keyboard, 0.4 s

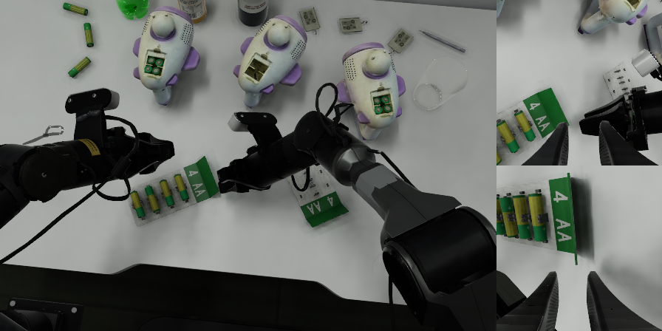R -30 806 179, -62 77 -13, 74 63 22, 19. L -130 670 199, 51 79 34, 85 -52 -6, 21. Camera 863, 0 97 25, 100 0 0

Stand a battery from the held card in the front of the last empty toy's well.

R> x1 L> w1
